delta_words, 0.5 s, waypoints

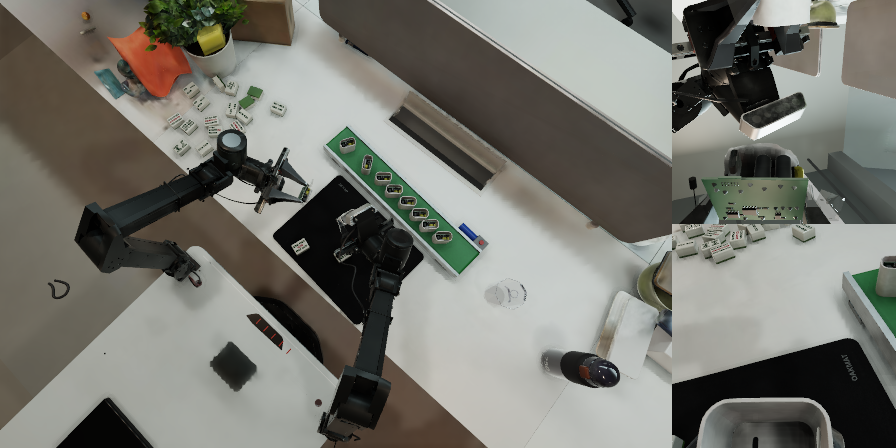R 32 929 242, -53 42 74, 84 14 53, 46. L -82 819 281, 92 14 -37, 37 0 93, 37. Camera 1071, 0 97 24, 100 0 0

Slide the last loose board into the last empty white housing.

R left 9 up 32 near 38 tipaway 16 ccw 19 tipleft 4 close 11 L right 107 near 75 tipnear 1 cw 16 tipright 2 close 12
